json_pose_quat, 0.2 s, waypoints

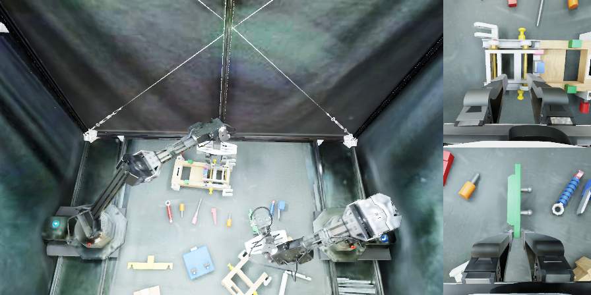R -7 -146 54, 48 15 -86, 30 -95 0, 9. L 246 24 112, -28 3 -96, 8 100 0, 26. Camera -215 28 1236, 44 -2 -90, 1 -100 3
{"right": {"position": [-0.007, -0.146, 0.054], "rotation": [0.041, -0.954, -0.147, -0.257], "gripper": 0.009}, "left": {"position": [0.246, 0.024, 0.112], "rotation": [0.139, -0.041, -0.989, -0.008], "gripper": 0.026}}

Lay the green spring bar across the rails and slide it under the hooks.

{"right": {"position": [0.000, -0.139, 0.057], "rotation": [0.047, -0.945, -0.170, -0.275], "gripper": 0.000}, "left": {"position": [0.235, 0.025, 0.119], "rotation": [0.149, -0.061, -0.987, -0.005], "gripper": 0.027}}
